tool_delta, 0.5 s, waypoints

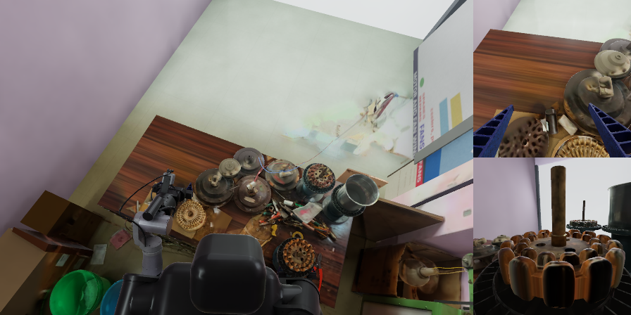R 263 1108 86, 0 -14 99, 100 0 0, 89. L -240 1057 389, 14 59 80, 98 1 -18, 103. Camera 1267, 2 90 44, 100 -2 0

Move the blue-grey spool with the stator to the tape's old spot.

R497497497501499500494
